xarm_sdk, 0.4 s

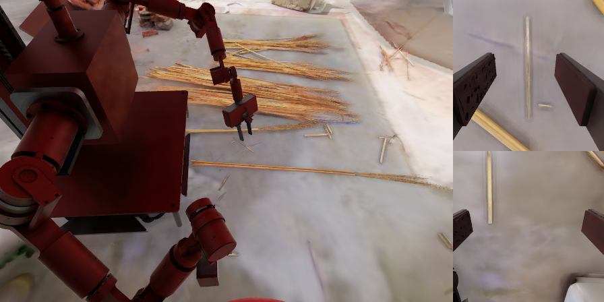R 322 -414 218, 3 -2 -100, 1 -100 2, 94. L 478 179 75, 20 -23 -95, -76 -65 0, 48. Camera 352 -623 951, 3 63 -78, 100 -5 0
right.set_servo_cartesian([322.0, -414.1, 217.6, 179.1, -1.5, 0.7])
right.set_gripper_position(850)
left.set_servo_cartesian([478.1, 178.6, 74.8, -179.9, -17.4, -49.2])
left.set_gripper_position(436)

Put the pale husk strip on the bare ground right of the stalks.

left.set_servo_cartesian([475.1, 180.8, 66.8, -180.0, -17.6, -49.3])
left.set_gripper_position(274)
